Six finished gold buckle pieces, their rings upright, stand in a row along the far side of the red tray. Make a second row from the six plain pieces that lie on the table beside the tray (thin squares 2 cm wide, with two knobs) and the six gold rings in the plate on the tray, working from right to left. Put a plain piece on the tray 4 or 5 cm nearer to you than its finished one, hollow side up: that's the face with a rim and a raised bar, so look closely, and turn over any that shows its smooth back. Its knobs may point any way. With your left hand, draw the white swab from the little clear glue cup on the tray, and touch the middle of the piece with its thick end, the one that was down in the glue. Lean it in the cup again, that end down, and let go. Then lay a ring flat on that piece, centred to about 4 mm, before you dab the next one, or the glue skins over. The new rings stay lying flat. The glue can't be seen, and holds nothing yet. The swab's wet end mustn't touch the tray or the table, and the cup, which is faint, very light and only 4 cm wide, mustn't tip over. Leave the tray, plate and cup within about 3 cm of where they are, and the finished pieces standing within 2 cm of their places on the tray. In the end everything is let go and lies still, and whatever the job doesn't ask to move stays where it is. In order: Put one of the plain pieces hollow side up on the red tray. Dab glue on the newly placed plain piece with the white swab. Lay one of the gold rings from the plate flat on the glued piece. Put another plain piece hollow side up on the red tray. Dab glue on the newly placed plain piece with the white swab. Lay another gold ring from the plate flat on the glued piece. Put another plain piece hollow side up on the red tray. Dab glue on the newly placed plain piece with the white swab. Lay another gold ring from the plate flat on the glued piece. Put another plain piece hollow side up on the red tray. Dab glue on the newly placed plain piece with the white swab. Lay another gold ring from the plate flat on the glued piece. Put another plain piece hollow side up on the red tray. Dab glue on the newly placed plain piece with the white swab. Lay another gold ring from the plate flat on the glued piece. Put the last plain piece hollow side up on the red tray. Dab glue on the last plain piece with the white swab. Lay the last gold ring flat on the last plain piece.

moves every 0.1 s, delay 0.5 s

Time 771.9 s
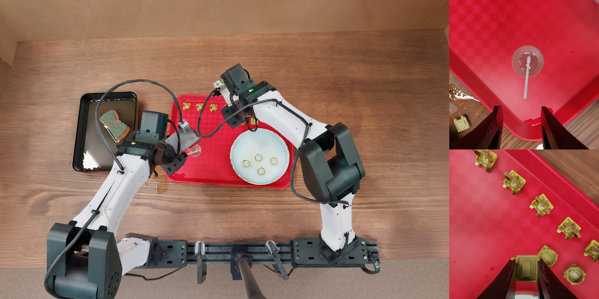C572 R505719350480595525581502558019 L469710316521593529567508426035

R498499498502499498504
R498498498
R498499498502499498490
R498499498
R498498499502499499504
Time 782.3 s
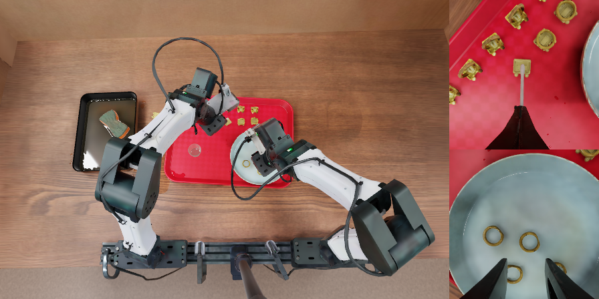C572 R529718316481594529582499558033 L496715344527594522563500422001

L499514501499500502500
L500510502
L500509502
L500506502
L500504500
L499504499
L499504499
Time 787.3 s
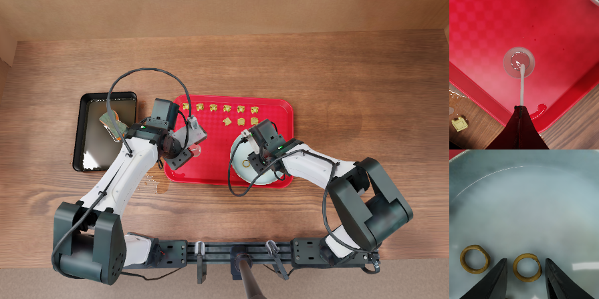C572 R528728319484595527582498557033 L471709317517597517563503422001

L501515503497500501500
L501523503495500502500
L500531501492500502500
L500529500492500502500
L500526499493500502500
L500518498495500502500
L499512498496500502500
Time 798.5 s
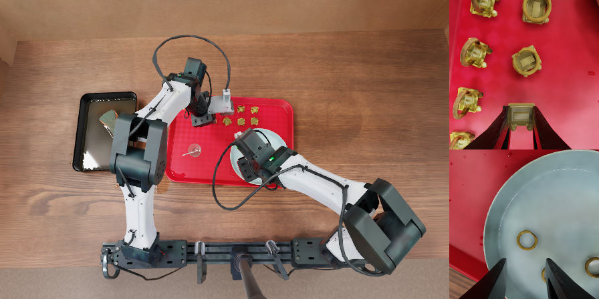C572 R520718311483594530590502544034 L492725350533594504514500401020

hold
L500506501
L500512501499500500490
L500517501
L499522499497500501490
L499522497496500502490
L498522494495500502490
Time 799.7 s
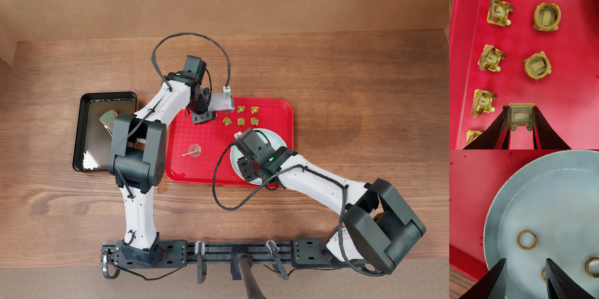C572 R520718311483594530590502544034 L492724352534594508514504401020

L499508498
L500503499
hold
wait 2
L500500500500500500516
L500500500500500500516
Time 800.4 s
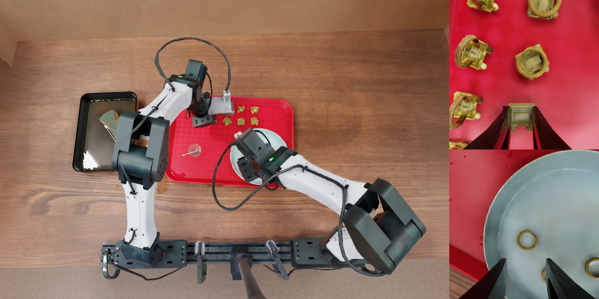C572 R520718311483594530590502544034 L492729351533594504514500401020

L500500500500500500511
hold
hold
hold
L501492502502500499500
L502484504504500498500
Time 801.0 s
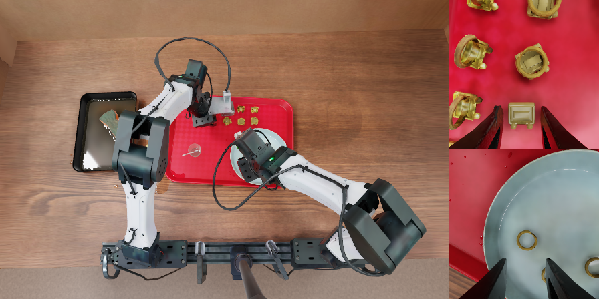C572 R520718311483594530590502544034 L492729351533594504514500401034

L501466502505500498500
L500449500507500497500
L494428493505496496500
L490415488503492496500
L479426473502484496500
L470442466504477497500
L460466450503471498500
L457484444502468499500
L458505447503470502500
L461518453506473505500
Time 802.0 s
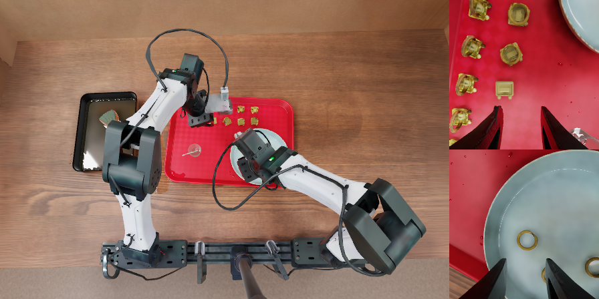C572 R520718311483594530590502544034 L489711344533594503519497402034

L471521467506480505500
L478519477505485505500
L486509491504490504500
L490501496503494503500
L493496500503496502500
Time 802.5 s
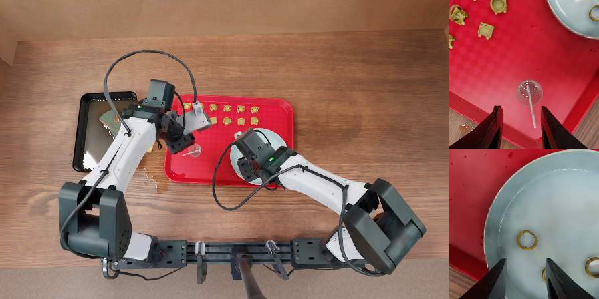C572 R520718311483594530590502544034 L474706322530594519551501414034

L495494501504497501500
L496494501504498501500
L496494501504498501500
L497496501503498501500
L497499500
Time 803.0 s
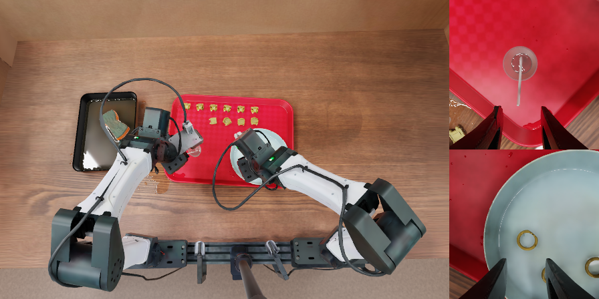C572 R520718311483594530590502544034 L470712316523594523560505420034

hold
hold
hold
hold
hold
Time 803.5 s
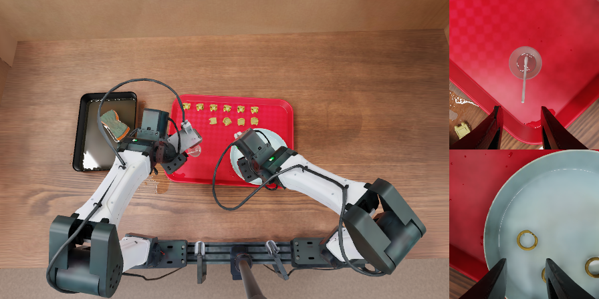C572 R520718311483594530590502544034 L469711317522594527562508422034

L502506501499501499500
L504512503497502498500
L506520503495502498500
L508528502492503497500
L509526500492503497500
L508522499493504497500
L507513499496503497500
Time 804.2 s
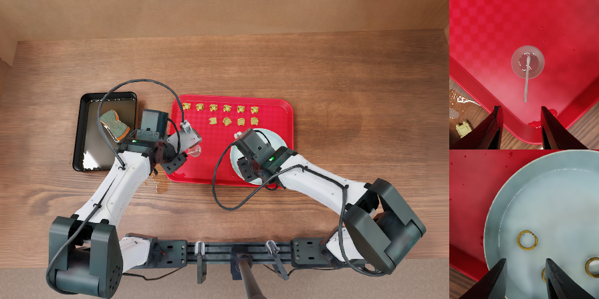C572 R520718311483594530590502544034 L469711318522593529562509422034

L506508499497503497500
L505506498497503498500
L505506498497503498500
L504506498497502498500
L504505498497502498500
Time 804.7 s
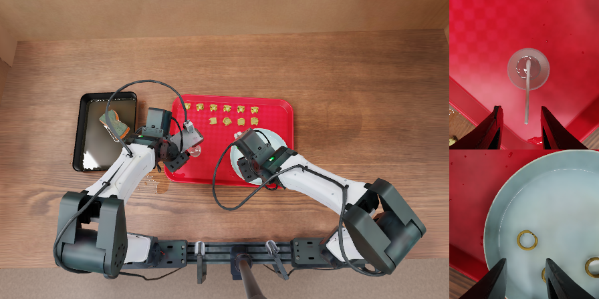C572 R520718311483594530590502544034 L470719319523595523562504422034

L504503499498502499500
L503501500
L502499501
L501499502
L501498502
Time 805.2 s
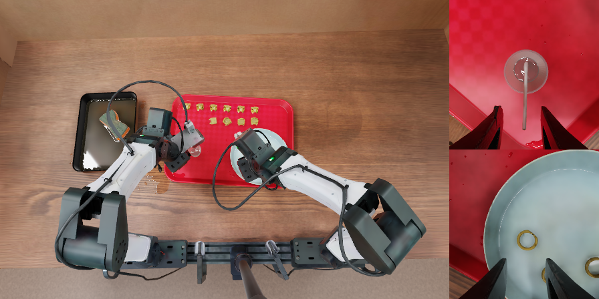C572 R520718311483594530590502544034 L471720319524595521561501421034

L501498502
L501498502
L500498502
L500498502
hold
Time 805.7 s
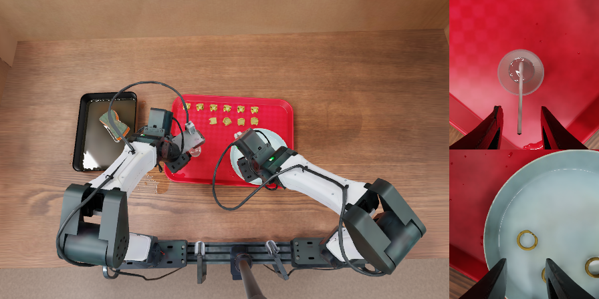C572 R520718311483594530590502544034 L471721318525595519560500420034

hold
hold
hold
L500500500500500500466
L500500500500500500466
L500500500500500500488
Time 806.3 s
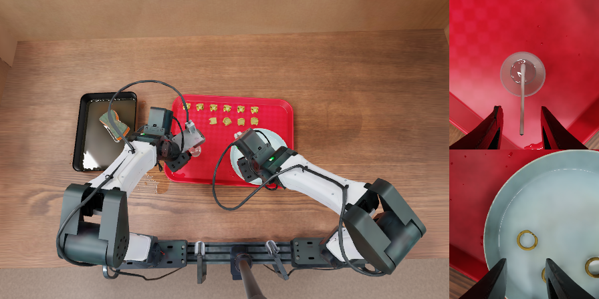C572 R520718311483594530590502544034 L471720319525595520560500420034

hold
hold
hold
L500493502503500499500
L501485504506500498500
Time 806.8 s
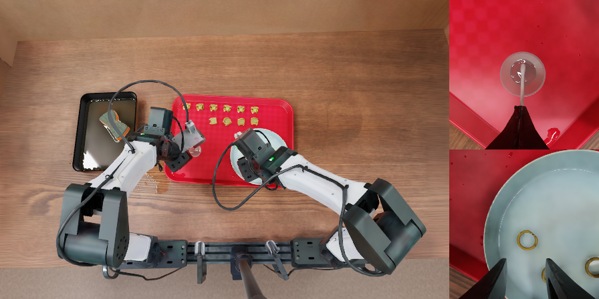C572 R520718311483594530590502544034 L471720319525595520560500420001

L501467502510500497500
L501451499514500497500
L503442504510501496500
L505442510504501496500
L515453533498501496500
L523463549495502496500
L527496556495502498500
L529522552496502500500
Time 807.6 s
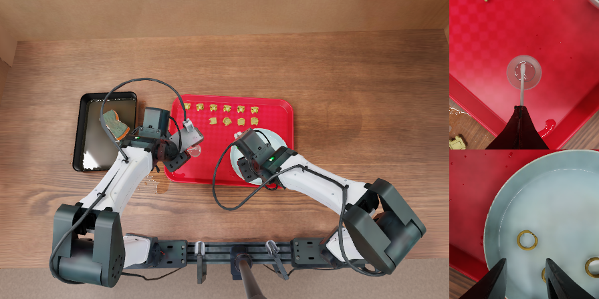C572 R520718311483594530590502544034 L471709318527592527560506421001

L523543537
L516552527499499502500
L509543515
L505535505498498503499
L501523498497498502499
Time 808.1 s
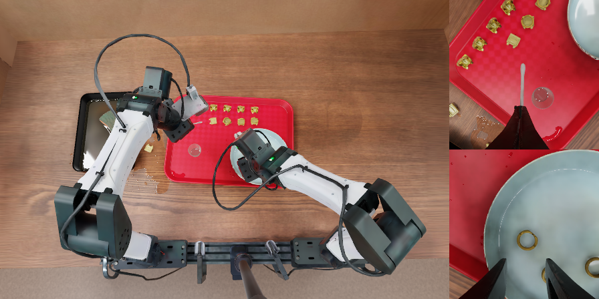C572 R520718311483594530590502544034 L478698337530593521558500418002

L499516494497498502500
L498512493497499502500
L498511493498499502499
L498511493498499502500
L498511493498499502500
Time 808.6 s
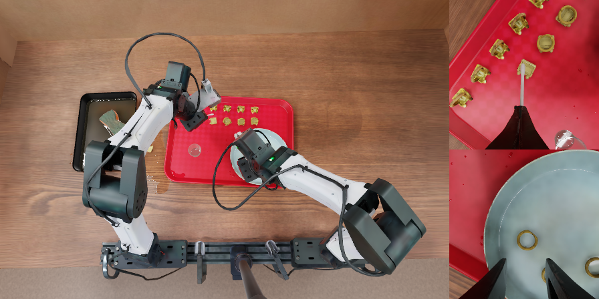C572 R520718311483594530590502544034 L483712347530593522557502418002

L498509494498499502500
L499506496
L500503498
L500502499
hold
hold
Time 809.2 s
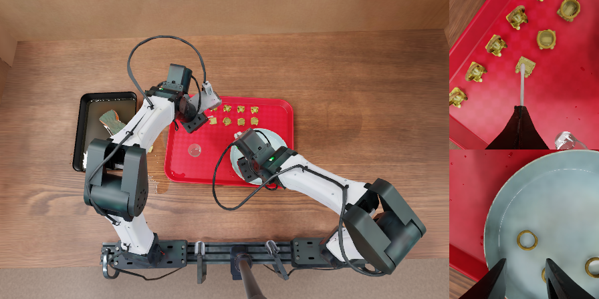C572 R520718311483594530590502544034 L483714345528594521557501418002

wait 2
L500505500499500500500
L500510500498500500500
L500512500
L501511500
L501508500498500499499
L501507500
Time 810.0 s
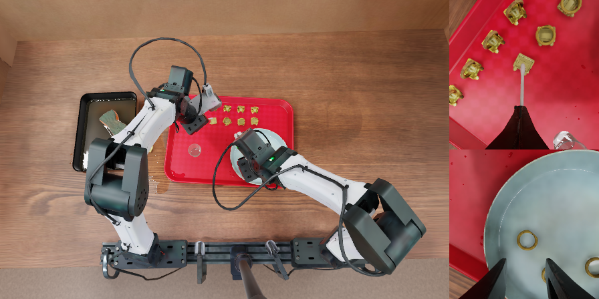C572 R520718311483594530590502544034 L483715345527594521558501418002

L501504501
hold
hold
hold
hold
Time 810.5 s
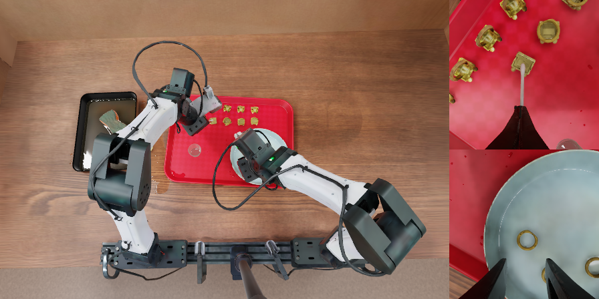C572 R520718311483594530590502544034 L483720345527595518558499418002

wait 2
R498508502 L501493502502500499500
R496516505499500499500 L502485504504500498500
R497525505498500497500 L503469506508500497500
R499533503496500495500 L503452508512500496499
R499528503497500496500 L500435501510500496500
R500523503498500496500 L497425494508500496499
R501516501499500497500 L490427480503500498500
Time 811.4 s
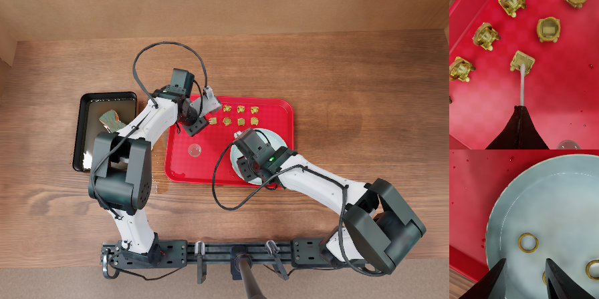C572 R518718313481593532590503544034 L483720345527594518558499419002

R502511500499500497500 L484433469501500500500
R503508500499500497500 L477456458500500503500
R503508500499500497500 L473476454502501506499
R503508500499500497500 L474507454503501508500
R503508499499500497500 L475529459503501510499
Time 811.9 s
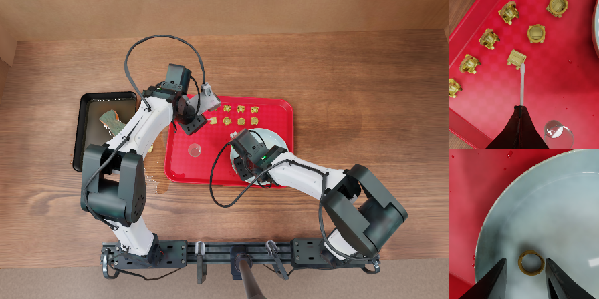C572 R517726314484594529590502544034 L482706340529594517558497418002

R503506500 L480528474504501509500
R502503501 L484519482503501508500
R501502501 L489503493505501505500
L492494497505501504499
L495490500505502503500
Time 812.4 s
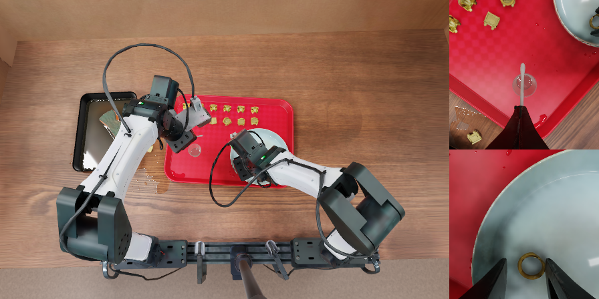C572 R517727314485595529590501544034 L475704322524596514559497419002

L496490500505502502499
L495490500505502502499
L495490500505501502500
L497492500504501501500
L498496499
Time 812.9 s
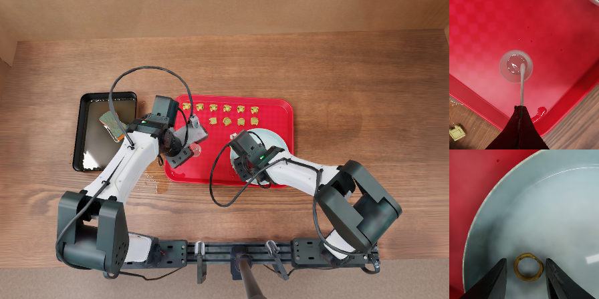C572 R518728314486595529590500544034 L472711317519597513559499419002

hold
hold
hold
hold
L500508501498500500500
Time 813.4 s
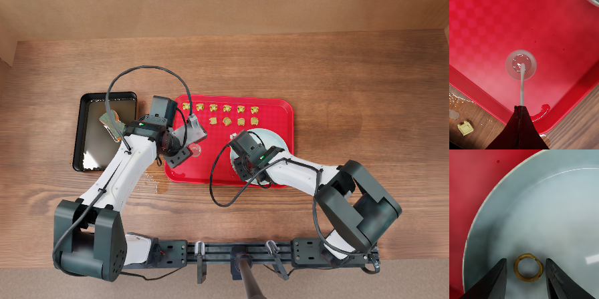C572 R518728314486595529590500544034 L471708318518597517558503419002

L501515503497500501500
L501523504495500501499
L501530504493500501500
L500528502493500501500
L501524502494500501500
L500516501495500501500
L500512500496500501500
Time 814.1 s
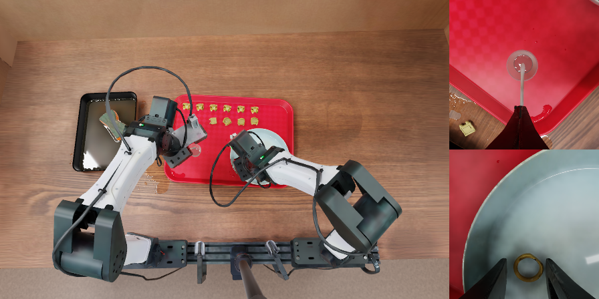C572 R518728314486595529590500544034 L471710319518597517558504418002

L500508501
L500506501
L500506501
L501506502
L501504502
